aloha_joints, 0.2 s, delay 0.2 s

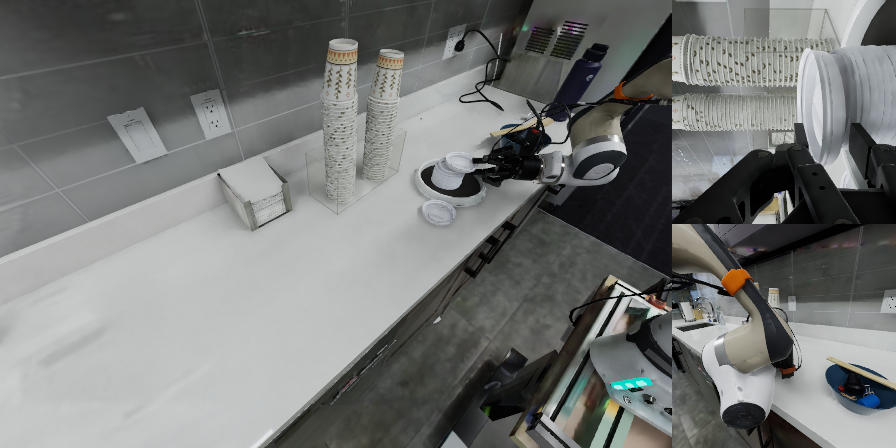R joints -41 25 -4 -131 95 97 114, 537 -172 90, 78 61 -10, -8 -6 -100, 35. Camera 271 601 579, 52 -43 -74, -63 -77 0
[-0.709, 0.431, -0.061, -2.294, 1.660, 1.700, 1.986, 0.39]

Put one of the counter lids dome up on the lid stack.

[-0.699, 0.439, -0.055, -2.278, 1.691, 1.728, 1.989, 0.26]
